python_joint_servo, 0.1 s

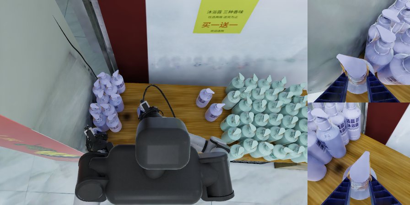R joints -29 -21 58 -103 4 55 -48, 387 58 186, 64 43 -63, 56 -83 1, 32. L joints 36 18 -19 -132 -40 56 24, 240 341 192, 64 44 -63, 56 -83 0, 34. Camera -40 3 1474, 34 -1 -94, -1 -100 0
right.servo_j([-0.501, -0.371, 1.010, -1.804, 0.078, 0.962, -0.831])
right.gripper.move(0.032)
left.servo_j([0.636, 0.312, -0.333, -2.312, -0.693, 0.983, 0.426])
left.gripper.move(0.034)

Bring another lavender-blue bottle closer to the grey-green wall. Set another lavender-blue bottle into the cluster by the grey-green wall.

right.servo_j([-0.518, -0.365, 1.010, -1.798, 0.073, 0.946, -0.838])
right.gripper.move(0.000)
left.servo_j([0.626, 0.311, -0.323, -2.313, -0.692, 0.986, 0.426])
left.gripper.move(0.000)
